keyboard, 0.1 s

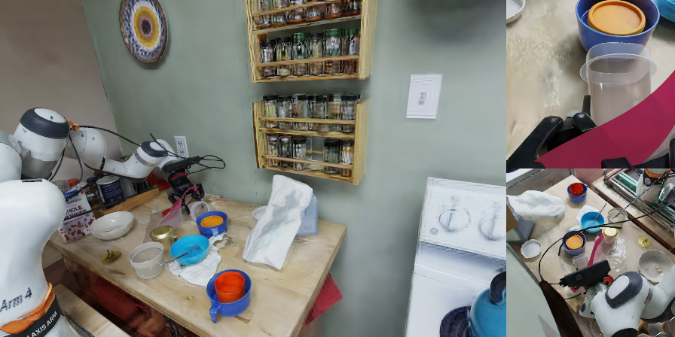R -264 513 926, 49 60 -63, -78 -1 -62, 55. Camera 546, -3 37 93, 100 8 0

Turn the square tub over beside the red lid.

> x40
